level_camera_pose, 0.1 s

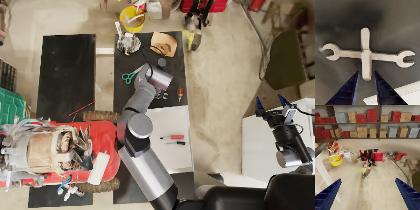R 518 869 225, -11 25 96, 99 2 11, 103. L -34 990 268, -7 100 5, 91 8 -41, 32. Camera 1008, 0 98 21, 100 0 0
R629717306489525596599502511103 L492748317493600505591508459032

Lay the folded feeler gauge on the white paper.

L492748317493600505591508459000
